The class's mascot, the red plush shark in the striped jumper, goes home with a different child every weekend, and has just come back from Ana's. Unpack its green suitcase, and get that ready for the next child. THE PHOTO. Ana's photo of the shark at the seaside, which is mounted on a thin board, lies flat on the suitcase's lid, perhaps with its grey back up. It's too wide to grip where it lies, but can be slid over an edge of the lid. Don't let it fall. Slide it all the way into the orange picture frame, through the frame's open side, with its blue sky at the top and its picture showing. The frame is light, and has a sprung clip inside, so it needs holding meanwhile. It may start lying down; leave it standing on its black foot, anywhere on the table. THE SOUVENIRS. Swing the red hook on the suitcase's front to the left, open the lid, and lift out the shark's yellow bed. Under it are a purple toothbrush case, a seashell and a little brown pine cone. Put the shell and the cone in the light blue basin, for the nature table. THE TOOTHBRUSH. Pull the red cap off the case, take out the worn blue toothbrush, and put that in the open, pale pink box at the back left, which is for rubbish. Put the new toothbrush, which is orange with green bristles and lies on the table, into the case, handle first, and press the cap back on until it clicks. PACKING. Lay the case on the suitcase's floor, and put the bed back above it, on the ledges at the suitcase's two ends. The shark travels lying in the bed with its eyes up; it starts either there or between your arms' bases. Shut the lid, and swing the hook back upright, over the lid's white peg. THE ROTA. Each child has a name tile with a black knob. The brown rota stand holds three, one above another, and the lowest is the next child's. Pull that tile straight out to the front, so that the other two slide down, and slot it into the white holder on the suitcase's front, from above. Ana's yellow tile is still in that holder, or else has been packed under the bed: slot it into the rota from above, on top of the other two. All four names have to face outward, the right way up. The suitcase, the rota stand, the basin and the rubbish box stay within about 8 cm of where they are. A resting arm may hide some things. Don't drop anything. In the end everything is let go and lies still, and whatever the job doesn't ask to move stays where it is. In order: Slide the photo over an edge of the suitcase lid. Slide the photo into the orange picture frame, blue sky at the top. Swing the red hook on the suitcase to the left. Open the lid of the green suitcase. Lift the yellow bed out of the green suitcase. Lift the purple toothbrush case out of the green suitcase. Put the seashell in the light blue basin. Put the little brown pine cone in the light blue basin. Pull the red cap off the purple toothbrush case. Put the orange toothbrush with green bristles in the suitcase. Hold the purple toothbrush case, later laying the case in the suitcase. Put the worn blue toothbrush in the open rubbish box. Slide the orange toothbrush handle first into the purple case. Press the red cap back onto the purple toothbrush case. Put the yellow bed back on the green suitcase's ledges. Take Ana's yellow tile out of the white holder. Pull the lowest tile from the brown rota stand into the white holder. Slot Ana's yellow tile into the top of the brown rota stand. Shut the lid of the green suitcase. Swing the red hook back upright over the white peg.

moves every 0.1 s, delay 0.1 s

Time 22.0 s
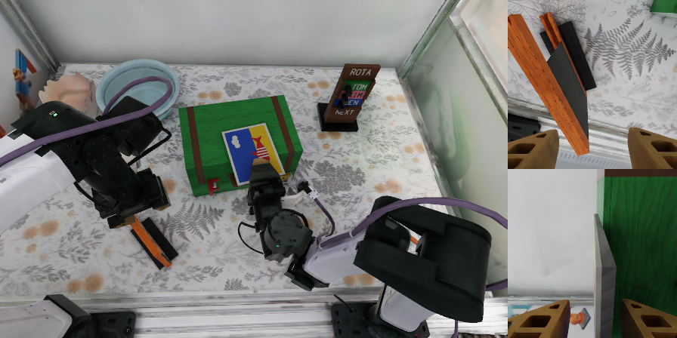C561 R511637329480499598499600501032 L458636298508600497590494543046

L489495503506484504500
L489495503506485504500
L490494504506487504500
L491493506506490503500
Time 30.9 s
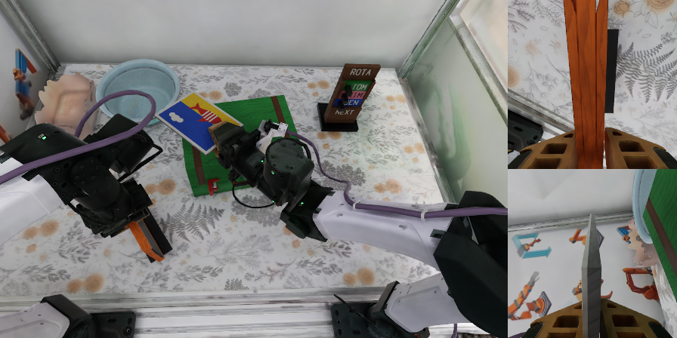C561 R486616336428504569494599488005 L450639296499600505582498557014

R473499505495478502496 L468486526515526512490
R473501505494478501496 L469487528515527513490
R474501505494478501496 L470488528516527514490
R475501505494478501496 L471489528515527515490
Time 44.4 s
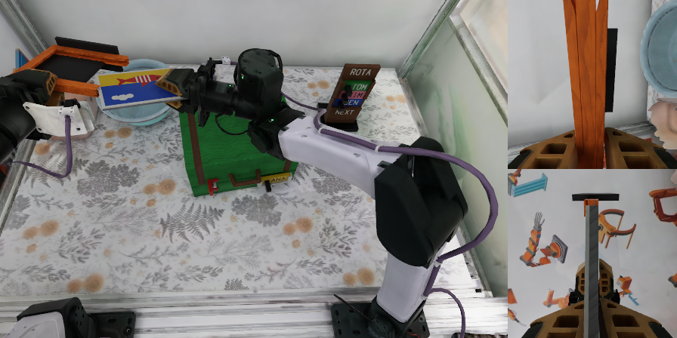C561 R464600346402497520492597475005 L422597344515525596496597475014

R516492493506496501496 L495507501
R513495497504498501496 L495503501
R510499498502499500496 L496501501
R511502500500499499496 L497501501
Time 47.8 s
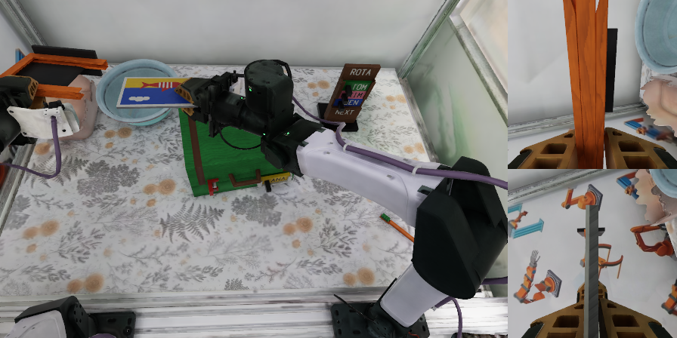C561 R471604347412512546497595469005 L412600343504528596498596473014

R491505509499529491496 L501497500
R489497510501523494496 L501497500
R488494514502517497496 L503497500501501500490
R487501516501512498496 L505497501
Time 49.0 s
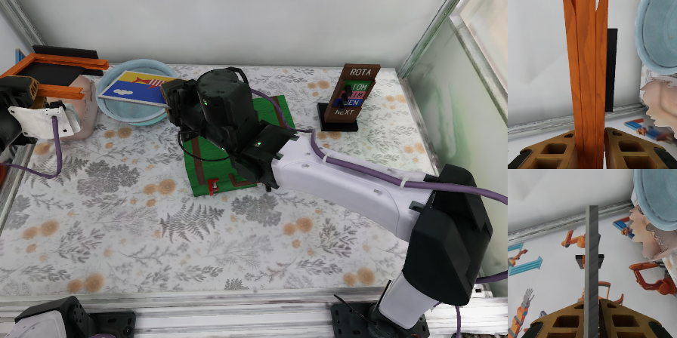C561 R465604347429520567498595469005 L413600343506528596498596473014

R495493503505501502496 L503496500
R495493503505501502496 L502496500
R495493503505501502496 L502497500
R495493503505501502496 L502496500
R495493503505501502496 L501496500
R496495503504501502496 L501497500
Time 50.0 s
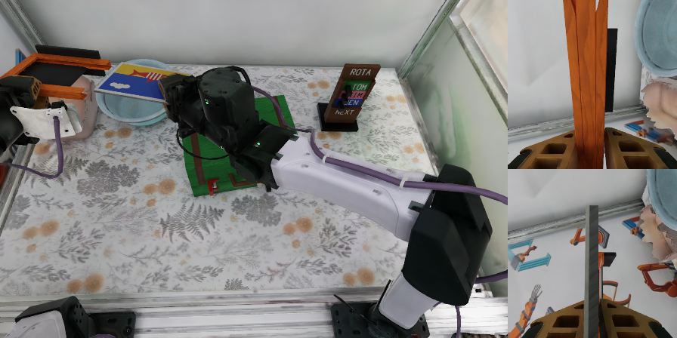C561 R465601348429515569495596474005 L414600343506528596497596473014

R498504501 L500497500
L500497500
R500498500 L500497500
R500498500 L500497500
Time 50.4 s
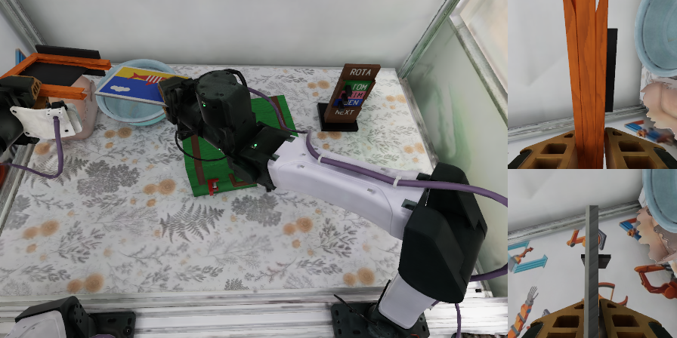C561 R464603348429516569496596474005 L414600343506528596497596473014

R500498500 L500497500
R500498500 L500497500
L500497500
L500497500
L500497500
L500497500
L500497500
L501497500
L500497500
L500497500
R500502500 L500497500
R500503499500501501496 L501497500
R500504499 L501497500
R500505498499500500496 L500497500
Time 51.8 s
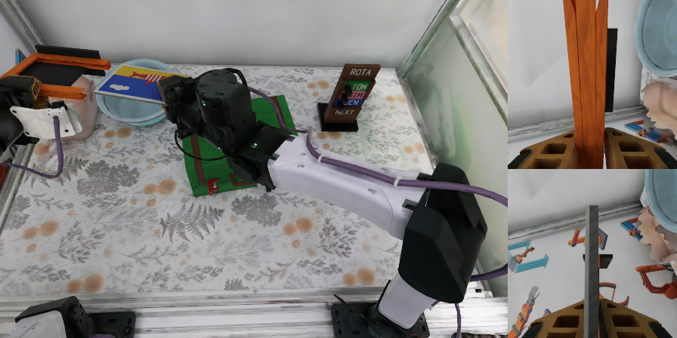C561 R464602348429515569495596474005 L414600343506527596497596473014

R500505499 L500498500
R501505499
R500505499
R500505499
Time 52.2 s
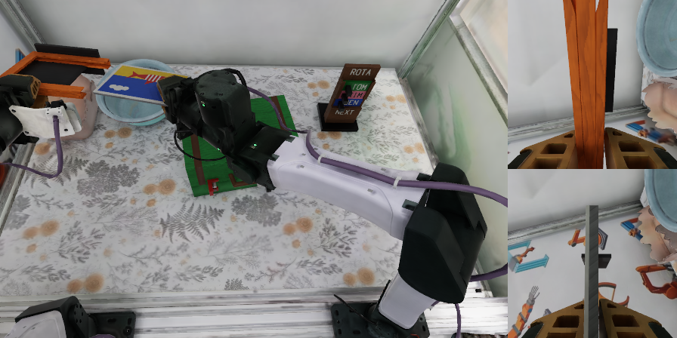C561 R464602348429515569495596474005 L414600344506527596497596473014

R500505499
R500505499
R501504499
R500504499
R500505499
R500504499
R501504499
R500503500
hold
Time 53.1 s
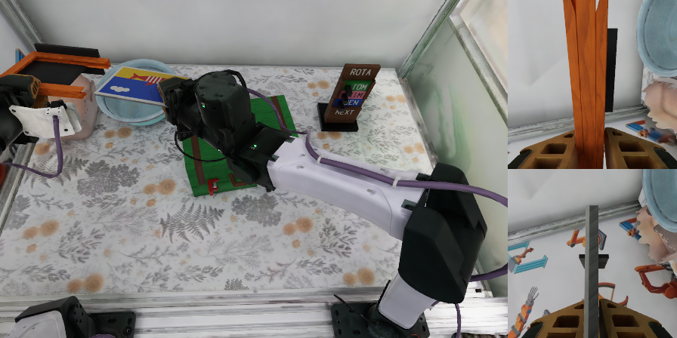C561 R464603348429516569496596473005 L414600344506527596497596473014

hold
hold
R500499500500500499496
R500499501499500498496
R500499501500500499496
R500498501
R500498501
R500498501
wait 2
R500498501
R500497501
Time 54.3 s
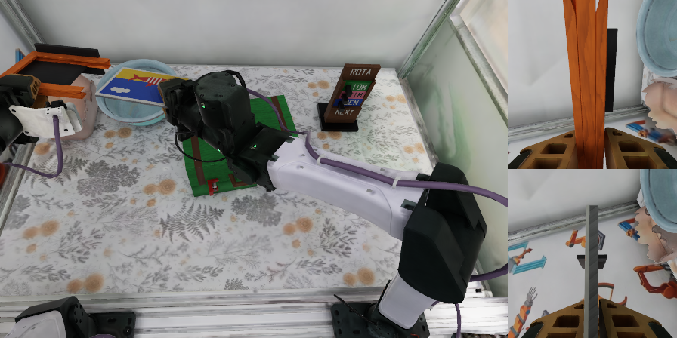C561 R464603348429516569496596473005 L414600344506527596497596473014

hold
hold
hold
hold
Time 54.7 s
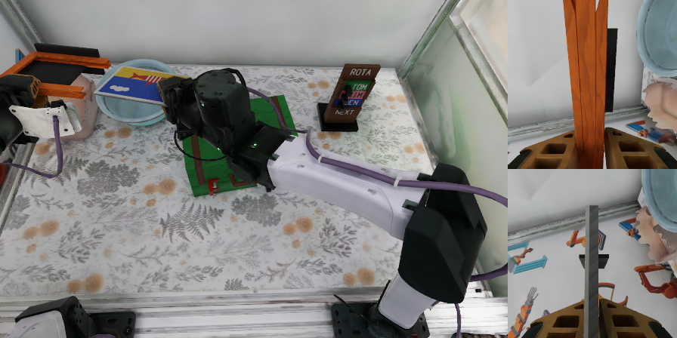C561 R464603348429516569496596473005 L414599344506527596497596473014

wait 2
L506500500500502500490
L512500501500504500490
L512500501500504500490
L512501501500504500490
L510500501500503500490
L508500501
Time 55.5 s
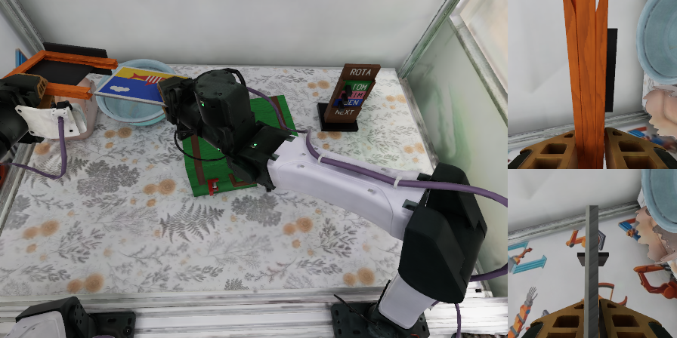C561 R464603348429517569496596473005 L417599344510527596497596474014

L508501500500502500490
L508501500500502500490
L507501500
L508501500499502500490
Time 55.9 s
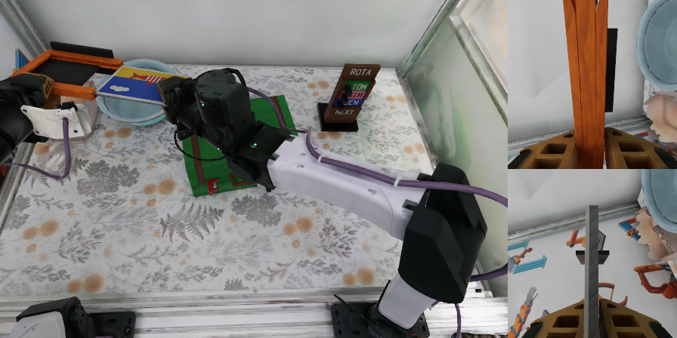C561 R464603348429516569496596473005 L419599344512526596496596474014

L510501500499503500490
L507501500
R500502500 L505501500
R500502499 L504501500
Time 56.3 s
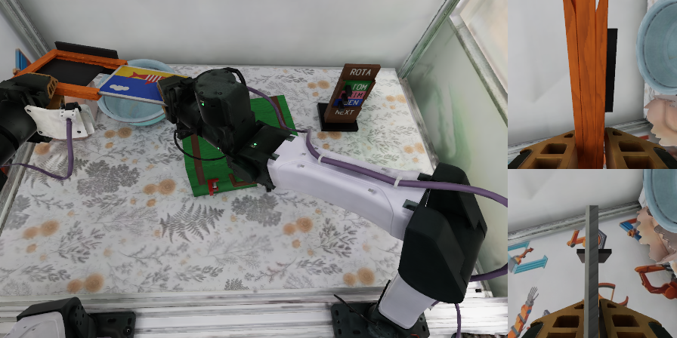C561 R464602348429516569496596473005 L421599344514527595495596474014

R500502499 L504501500
R500502500 L504501500
R501502500 L504501500
R500502500 L504501500
R500502500 L504501500
R500502500
R500502500
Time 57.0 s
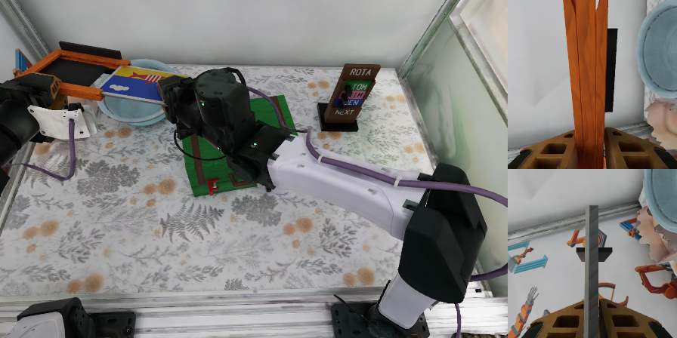C561 R464602348429516569496596473005 L423599344515527595495596474014

R500502500 L498501500
R500502500
R500502500 L498501500
R500502500
R500502500
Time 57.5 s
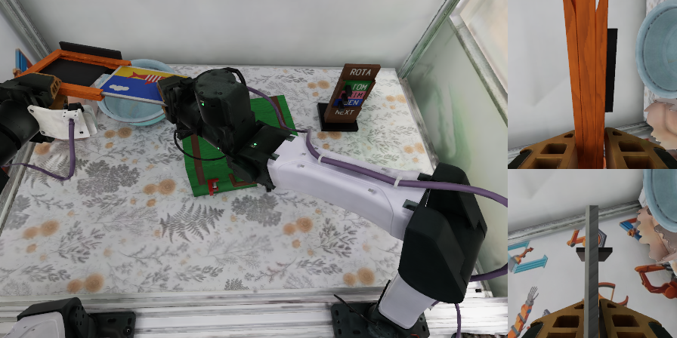C561 R464602348429516569496596473005 L423599344515527595495596474014

R501502500
R500502500
hold
R500502499
hold
R501502500
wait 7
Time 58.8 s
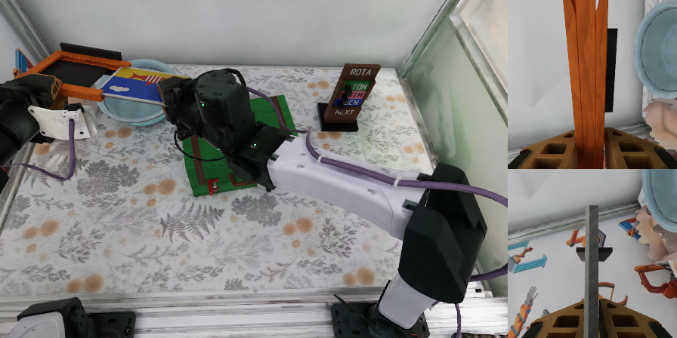C561 R464603348429516569496596473005 L423600344515527595495596473014

hold
R491506502498501500496
R482511504496503499496
R474511506496503499496
R470509507497503498496 L501498501
R471508507497503497496 L501497501
R470508507497502496496 L503497500
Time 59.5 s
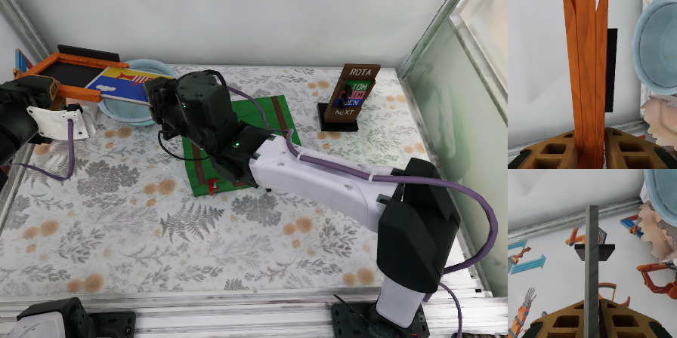C561 R456604349429516569494596473005 L421600344513529595495596472014

R471508507497502496496 L505496500
R474509506497502496496 L505497500502502498490
R478509504497502496495 L509497500502504498490
R474501502499501498495 L514497499501506498490
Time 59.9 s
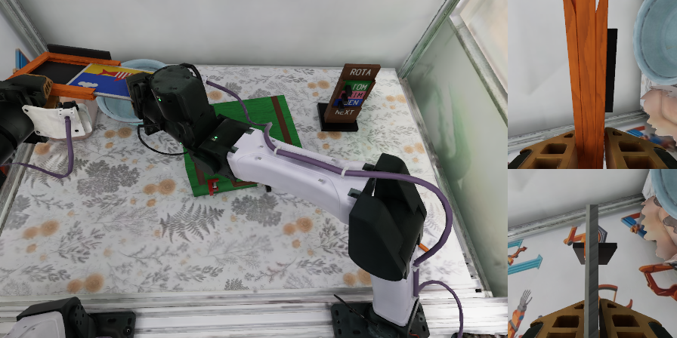C561 R448604352430516569495596473005 L418600344508528596496596472014

R470492500501500501495 L518498499501508498490
R474493498 L521498498501510498490
R483495496 L519499498501509498490
R492496495 L508499498500504498490
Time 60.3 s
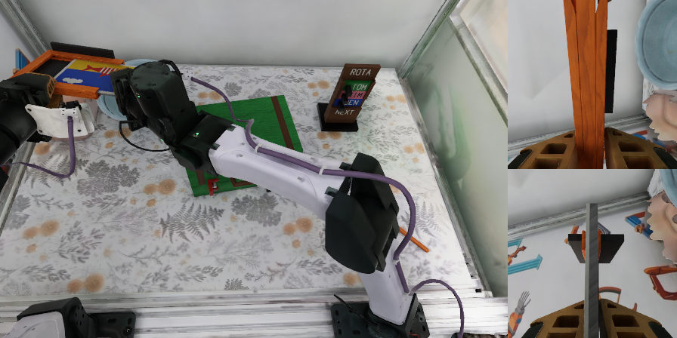C561 R442603353431515570494596474005 L420600345511527596495596473014

R493496496 L506500498500503499490
R493496496 L505500498500503499490
R493496496 L505500498500503499490
R493497496 L504500498
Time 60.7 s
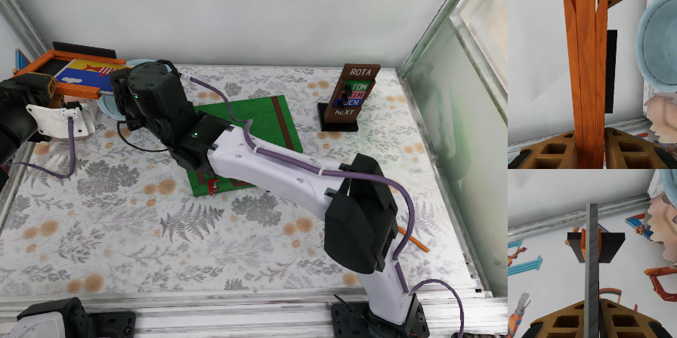C561 R442603353431515571494596474005 L421599345512527595495596473014

R494498496 L504501498
R495498496 L503501499
R495498496 L503501499
R496498497 L503501499
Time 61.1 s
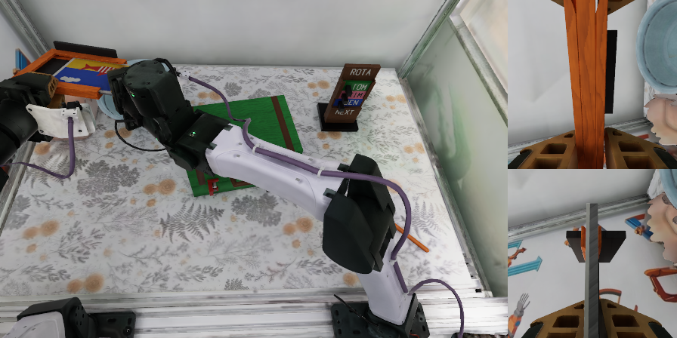C561 R441603353432516571495596474005 L421599345513527595495596474014

R496498497 L503501499
R496499496 L502501499
R496498497 L502501499
R500499496 L502501499
R504499496 L502501499
R504499496500498501514 L502501499
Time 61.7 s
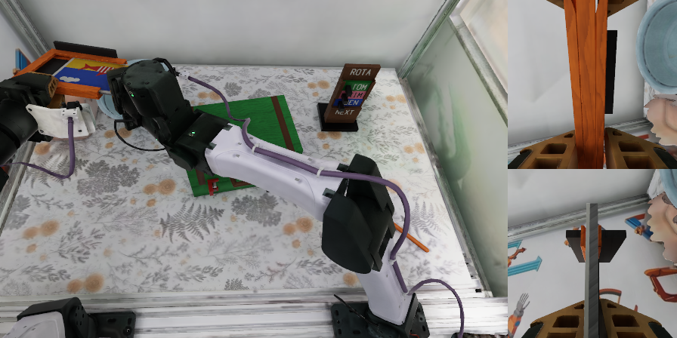C561 R441603353432516571495596474005 L421599345513527595495596474014

R503499496500498501514 L502501499
R504499496500499501510
R511500504 L490502501499494501490
R515501508500504500500 L486502501500492502490
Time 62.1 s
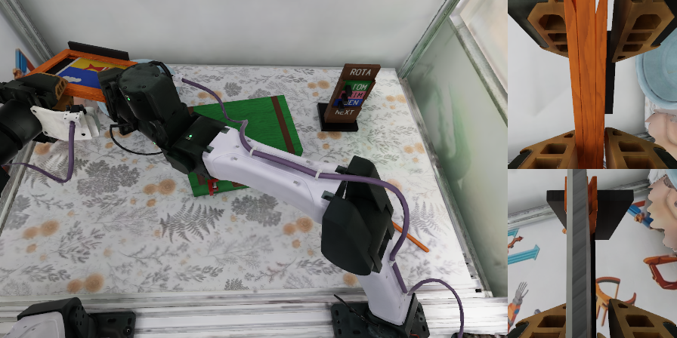C561 R438602349427515567495596473018 L425599344522526594495596474014

R515501509500505499500 L486502502500492502490
R517490507502503501500 L486501502500492502490
R518478504503502503500 L487499502501492502490
R521477504503502503500 L487498503502492502490
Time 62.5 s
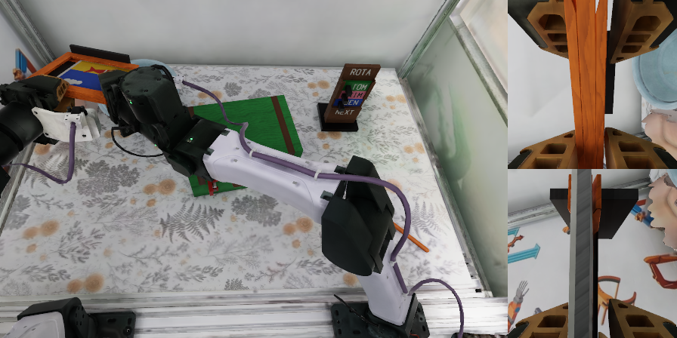C561 R439603349427514567494596474018 L426600344522528593495596472014

R523477503504502503500 L486498503502492502490
R524479503504502503500 L487500504501493502490
R524481502503502502500 L490501504500494501490
R517483502503502501500 L492502503500496501490
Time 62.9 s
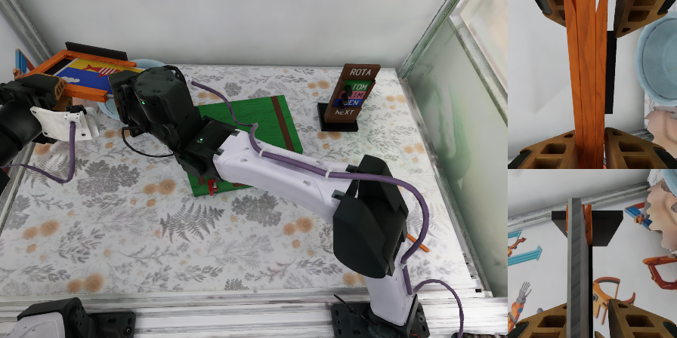C561 R443603349427514567494596474018 L425599343519527594495596474014

R512485502502502501500 L494502503
R508488503502502500500 L497502502
R507492503501503499500 L498503502
R507494503500503499500 L498503501
